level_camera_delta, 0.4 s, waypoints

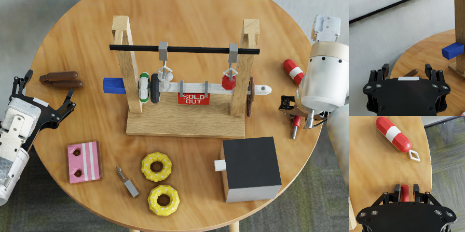R 217 854 430, 9 96 27, 97 -1 -26, 22. L -240 763 440, 26 20 95, 89 34 -31, 70. Camera 877, -2 89 45, 100 2 0

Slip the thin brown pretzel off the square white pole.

R491475494508508514500
